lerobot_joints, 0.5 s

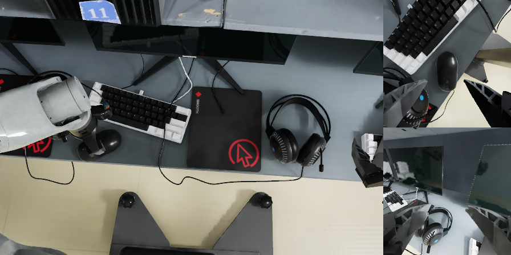R joints -113 -67 149 -119 20 35 67, 352 -409 265, 89 37 -28, 39 -92 2, 79. L joints 150 35 -125 -108 -70 52 -21, 364 265 80, 1 -1 -100, -85 -52 0, 79. Camera 88 -27 1052, 31 3 -95, 8 -100 0
{"right_j1.pos": -112.6, "right_j2.pos": -66.9, "right_j3.pos": 149.2, "right_j4.pos": -119.2, "right_j5.pos": 19.7, "right_j6.pos": 35.2, "right_j7.pos": 66.9, "right_grip.pos": 100, "left_j1.pos": 150.3, "left_j2.pos": 34.6, "left_j3.pos": -125.0, "left_j4.pos": -108.0, "left_j5.pos": -69.9, "left_j6.pos": 52.5, "left_j7.pos": -21.5, "left_grip.pos": 100}

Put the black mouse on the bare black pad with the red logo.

{"right_j1.pos": -112.6, "right_j2.pos": -66.9, "right_j3.pos": 149.2, "right_j4.pos": -119.2, "right_j5.pos": 19.7, "right_j6.pos": 35.2, "right_j7.pos": 66.9, "right_grip.pos": 100, "left_j1.pos": 152.2, "left_j2.pos": 35.9, "left_j3.pos": -125.2, "left_j4.pos": -107.2, "left_j5.pos": -71.0, "left_j6.pos": 52.5, "left_j7.pos": -20.1, "left_grip.pos": 100}
